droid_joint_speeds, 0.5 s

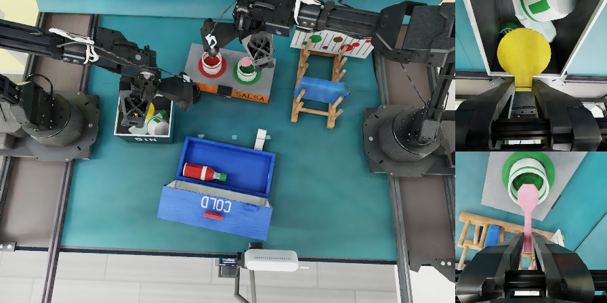R joints -20 25 -14 -10 90 -31, 177 -70 141, 10 -24 -97, 97 22 4, 9. L joints 6 -4 32 0 88 1, 23 254 127, -3 43 -90, -100 -8 0, 18. Camera -277 6 836, 27 0 -96, 4 -100 1

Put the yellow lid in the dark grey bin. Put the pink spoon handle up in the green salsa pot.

[0.00, -0.01, 0.01, 0.00, -0.01, 0.00, 1.00, 0.00, 0.00, 0.00, 0.00, 0.01, 0.00, 0.93]
